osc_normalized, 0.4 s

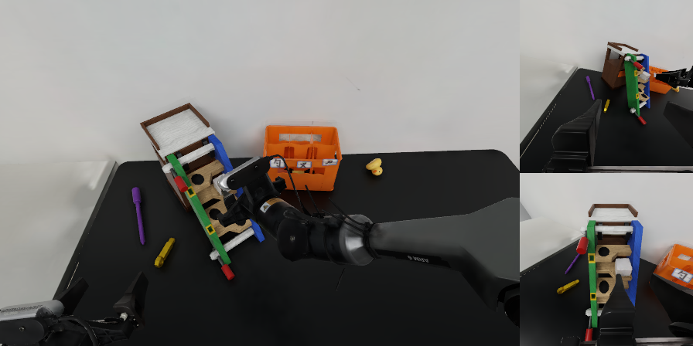R 372 102 181, 73 54 -42, 59 -81 0, 44. L 175 288 201, 94 -6 -33, 0 -99 17, 100. Camera 27 36 628, 65 3 -76, -1 -100 -4

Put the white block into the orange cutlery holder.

[0.026, 0.021, -0.023, 0.000, 0.000, 0.000, 0.09, 0.000, 0.000, 0.000, 0.000, 0.000, 0.000, -1.00]
